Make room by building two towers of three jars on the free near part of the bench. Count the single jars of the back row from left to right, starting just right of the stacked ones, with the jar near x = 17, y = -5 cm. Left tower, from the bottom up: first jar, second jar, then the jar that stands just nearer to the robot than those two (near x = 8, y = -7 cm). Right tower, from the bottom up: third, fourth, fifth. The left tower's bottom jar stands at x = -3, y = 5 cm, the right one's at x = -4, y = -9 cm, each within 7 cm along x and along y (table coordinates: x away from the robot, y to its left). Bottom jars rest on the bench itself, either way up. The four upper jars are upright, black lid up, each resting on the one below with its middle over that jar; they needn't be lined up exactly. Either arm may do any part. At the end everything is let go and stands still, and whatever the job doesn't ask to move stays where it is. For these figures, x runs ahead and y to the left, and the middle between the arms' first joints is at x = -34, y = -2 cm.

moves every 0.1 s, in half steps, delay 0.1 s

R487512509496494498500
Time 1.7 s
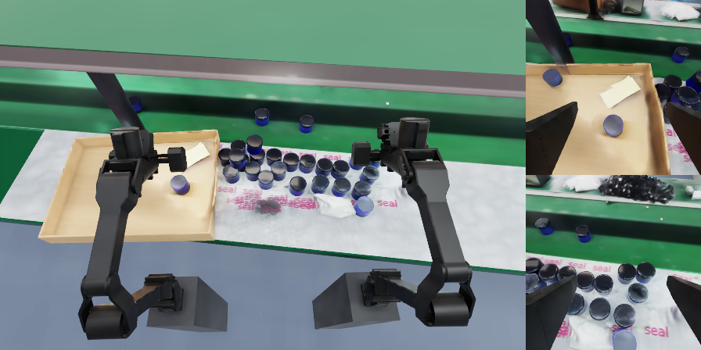C560 R578672372499566575600502500087 L426671366497565576600501504086

R458548532482476491500
R419592550469452484500
R389624554461436480500
R380636541461434482500
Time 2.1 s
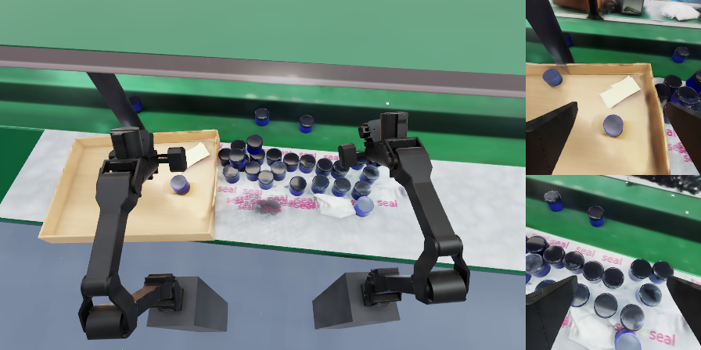C560 R564689379486580559596496528086 L426671366497565576600500504086

R393624524467442484500
R429582510478460491500
R470534502492482496500
R492504502
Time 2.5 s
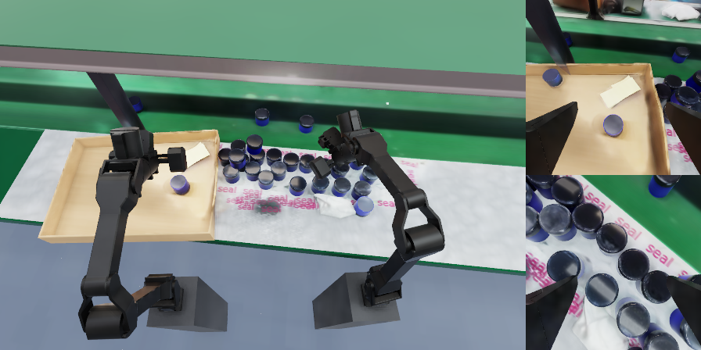C560 R548708381478589539583496555086 L426672366497565576600500504086

hold
hold
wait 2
R495506510498496500500
R478520529492488498500
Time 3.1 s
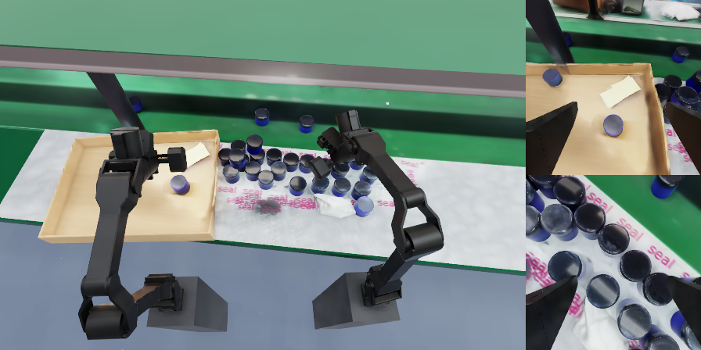C560 R548707382478589539583496555086 L426672366497565576600500504086

R463542552486480493500
R450560563484472491500
R449572561484472491500
R455572550486476493500
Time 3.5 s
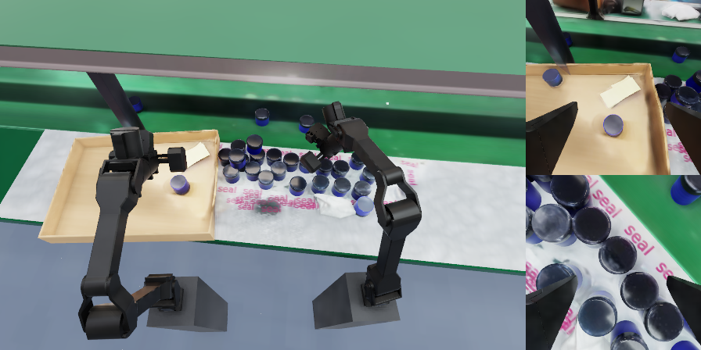C560 R539719393477594526573499569086 L426672366497565576600500504086

R468550530490484497500
R487520511496492500500
R498504504
hold
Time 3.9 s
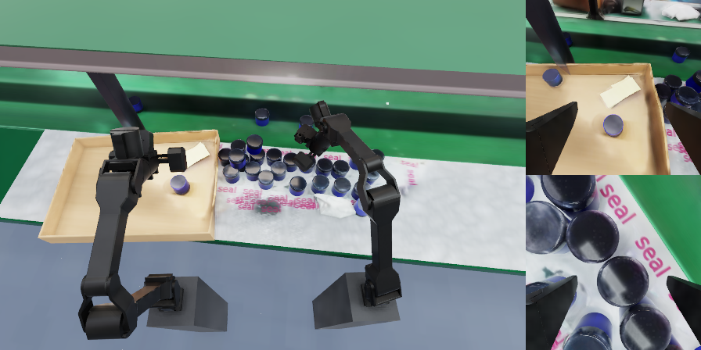C560 R535726396477595520568501574086 L426672366497565576600500504086

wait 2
R502510502504496502485
R502524504506492504485
R500520502504494504500
R500520500502498502506
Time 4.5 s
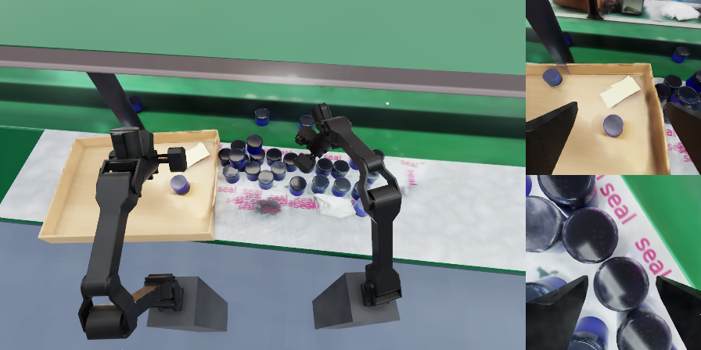C560 R535729397474594521565501576074 L426672366497565576600500504086

R500526500
R500530500
R500530500
R500520498
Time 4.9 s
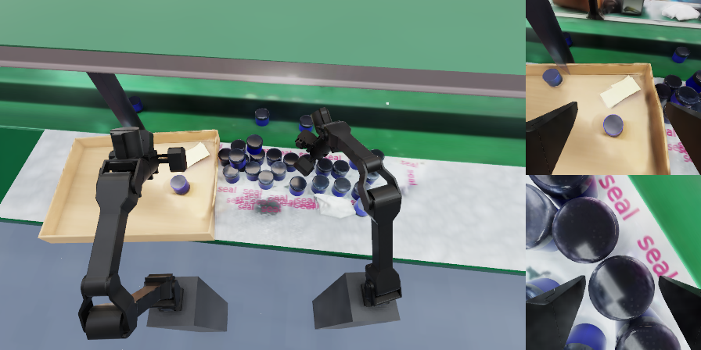C560 R535734396474594522565501576071 L426672366497565576600500504086

R500512500
R500504500500500500473
R500502500500500500473
R498500498498500500485
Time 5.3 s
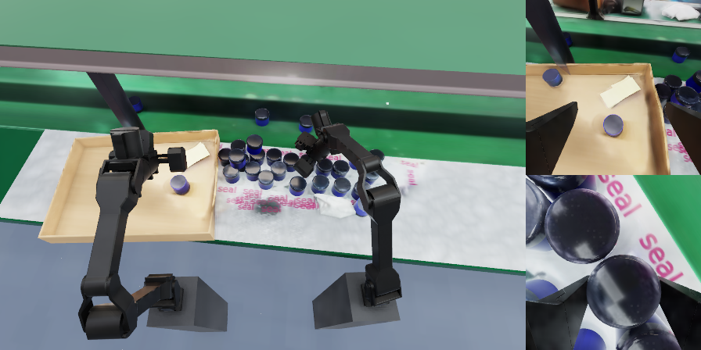C560 R535736396474594522565501576053 L426672366497565576600500504086

R500502498498500500491
R500500500500500500491
R500502500500500500491
R500472500
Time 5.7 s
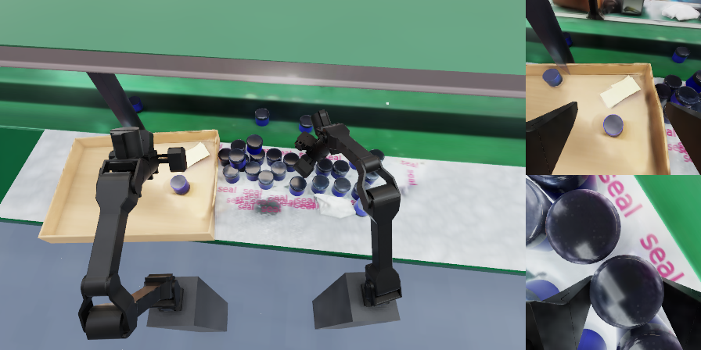C560 R535736396474594521565501576053 L426672366497565576600500504086

R500444498
R500414502500516500490
R500402502502532500490
R502434502502526500490
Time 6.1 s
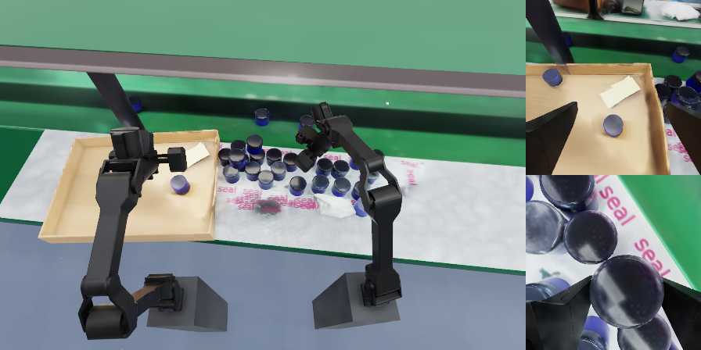C560 R535722397476594523572501569053 L426672366497565576600500504086

R500476500502510500490
hold
hold
R500496502
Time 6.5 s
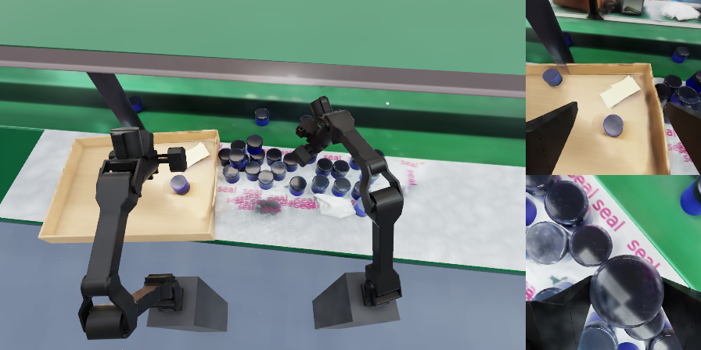C560 R535719397478594525576500566053 L426672366497565576600500504086

R502496502
hold
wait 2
R494498492
R476494469
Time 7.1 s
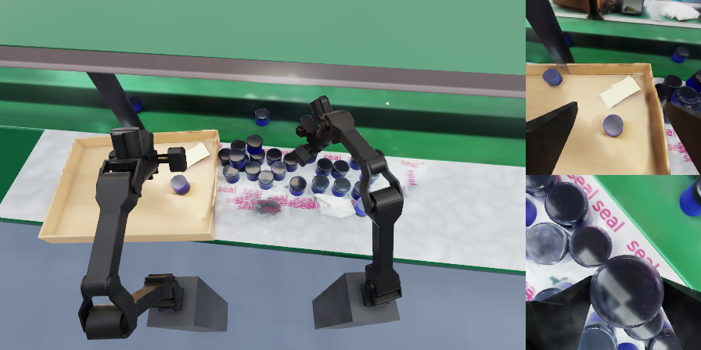C560 R535719397478594525575500566053 L426672366497565576600500504086

R457494440498500500490
R443492413
R442496395
R446500383500498500490
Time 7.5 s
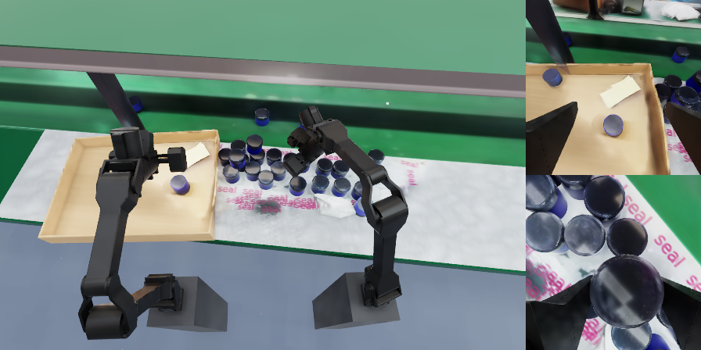C560 R525717381478594525575500566053 L426672366497565576600500504086

R458502384
R472508394
R485510417
R493508450
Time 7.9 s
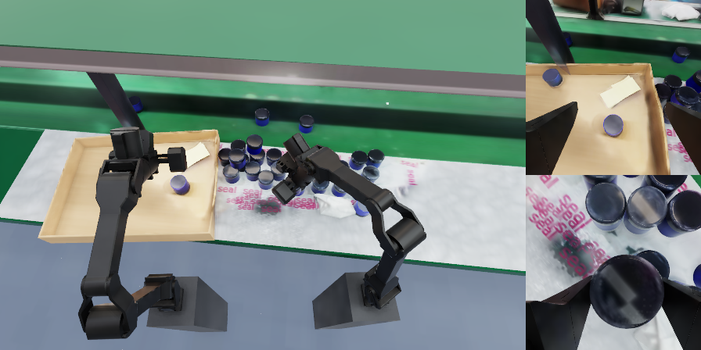C560 R518718359478594525574499567053 L426672366497565576600500504086

R499502480
hold
hold
hold
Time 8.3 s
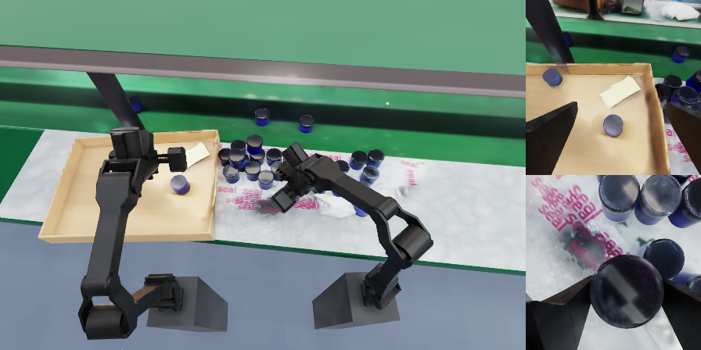C560 R518718357478594525574499567053 L426672366497565576600500504086

hold
R496520498
R489562483
R488596471
R492586471
R497542486
